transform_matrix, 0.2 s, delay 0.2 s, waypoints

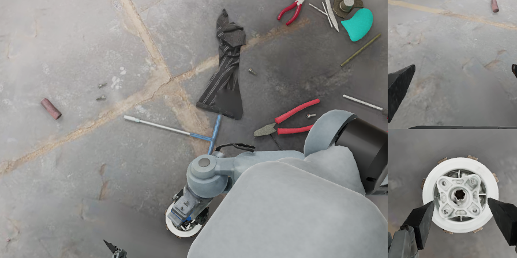R 177 -14 73, 1 30 -96, 100 -9 -2, 63. L 304 211 234, 81 -12 -58, -14 -99 1, 101. Camera 109 41 1453, 14 -19 -97, -81 -59 0
right matrix: 0.087 0.996 0.009 0.177 0.951 -0.085 0.296 -0.014 0.295 -0.017 -0.955 0.073; gripper: 0.063
left matrix: 0.573 -0.145 0.806 0.304 -0.074 -0.989 -0.125 0.211 0.816 0.012 -0.578 0.234; gripper: 0.101

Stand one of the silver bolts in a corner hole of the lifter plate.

right matrix: 0.083 0.997 0.011 0.177 0.953 -0.082 0.293 -0.017 0.293 -0.013 -0.956 0.088
